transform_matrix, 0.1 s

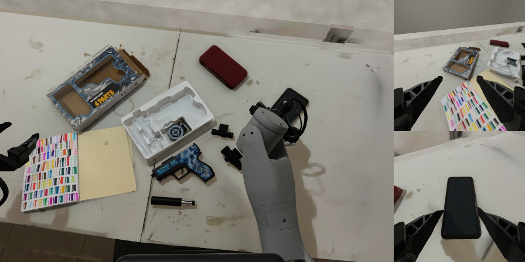R 452 -247 20, 49 -41 -77, -64 -77 0, 82. L 357 419 164, 76 -28 -59, -36 -93 -2, 82. Camera 107 0 806, 36 0 -93, 0 -100 0
right matrix: 0.587 -0.643 0.492 0.452 -0.496 -0.766 -0.409 -0.247 0.640 -0.004 -0.768 0.020; gripper: 0.082
left matrix: 0.540 -0.359 0.761 0.357 -0.227 -0.933 -0.279 0.419 0.810 -0.022 -0.586 0.164; gripper: 0.082

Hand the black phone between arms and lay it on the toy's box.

right matrix: 0.586 -0.643 0.493 0.452 -0.493 -0.766 -0.413 -0.248 0.643 -0.001 -0.766 0.016
